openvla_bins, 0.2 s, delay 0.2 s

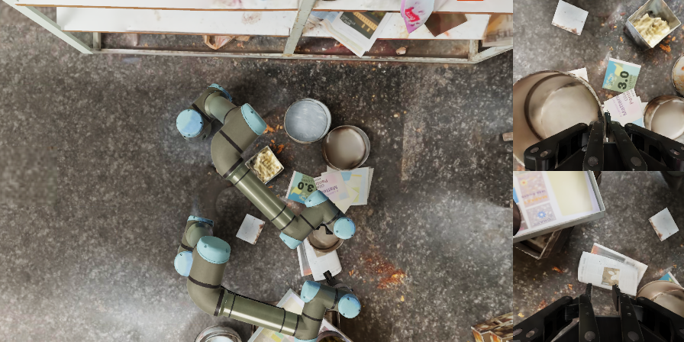R 304 449 1698, -3 -3 100, -53 -85 -4, 35. L 297 191 1741, -3 -3 100, 8 -100 -3, 5. Camera 1995, 3 3 -100

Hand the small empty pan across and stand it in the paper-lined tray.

128 125 128 128 128 129 98 125 136 129 129 127 128 0
